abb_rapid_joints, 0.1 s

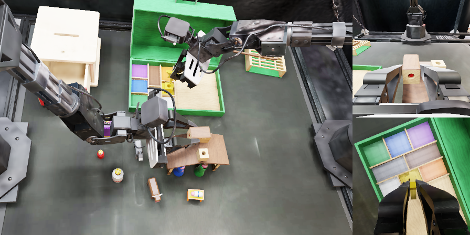R joints -22 22 4 0 35 -1, 203 30 81, 17 43 -88, 93 -37 0, 7. L joints 2 14 54 2 -59 0, 15 9 116, 3 -99 -12, -100 -3 0, 28. Camera -260 191 700, 46 -21 -86, -10 -98 19
T_ROB_R: MoveAbsJ [-22.0,21.5,4.1,0.1,35.3,-1.3], vmax, fine, tool0;
T_ROB_R: g_MoveTo 7.5;
T_ROB_L: MoveAbsJ [2.5,13.6,53.6,2.4,-59.1,0.0], vmax, fine, tool0;
T_ROB_L: g_MoveTo 28.0;

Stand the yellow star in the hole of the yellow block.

T_ROB_R: MoveAbsJ [-22.1,22.2,3.7,0.4,35.4,-1.0], vmax, fine, tool0;
T_ROB_R: g_MoveTo 0.0;
T_ROB_L: MoveAbsJ [2.3,13.7,53.9,2.4,-59.1,0.2], vmax, fine, tool0;
T_ROB_L: g_MoveTo 14.9;
